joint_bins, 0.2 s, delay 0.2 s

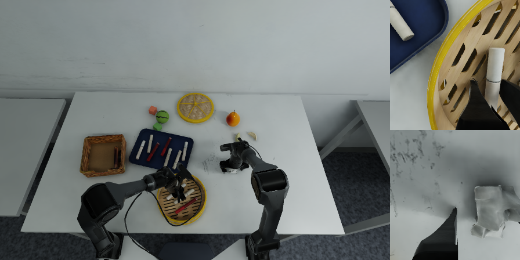R joints 11 112 -66 0 48 2, 336 -228 13, -1 0 -100, 18 -98 0, 82. L joints -49 102 -58 1 41 -3, 220 41 39, 10 -10 -99, -74 -67 -1, 33. Camera -103 -31 1045, 54 -1 -84, 1 -100 2

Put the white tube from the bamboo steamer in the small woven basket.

128 128 128 128 128 128 210 128 128 128 128 128 128 83
